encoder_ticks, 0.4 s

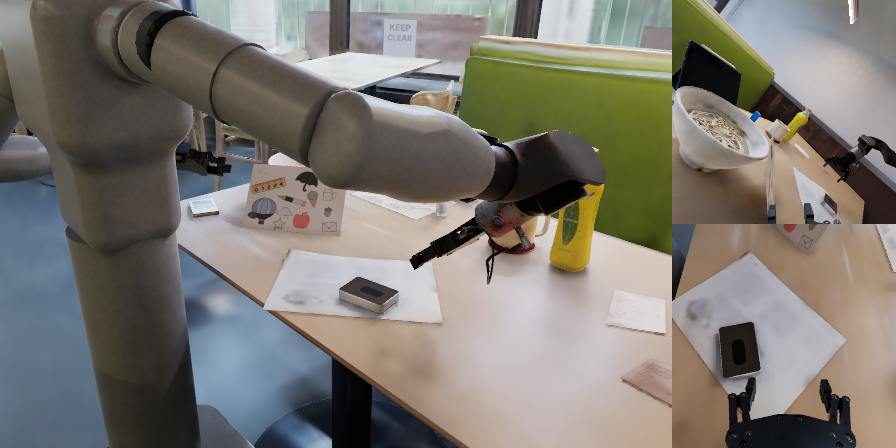R joints 34 75 -50 -72 37 -16 79, 364 -355 93, 2 72 -69, 100 -2 1, 71. L joints 36 17 -23 -107 -43 28 -65, 294 207 119, 63 -78 -1, -57 -47 68, 31. Camera -290 -893 511, 58 70 -40, 77 -64 0
2435,2896,1476,1229,2464,1864,2950,71,2460,2237,1788,828,1557,2366,1306,31

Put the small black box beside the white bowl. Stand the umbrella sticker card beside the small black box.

2680,2932,1155,1144,2422,1787,2925,71,2470,2263,1804,829,1528,2350,1326,30
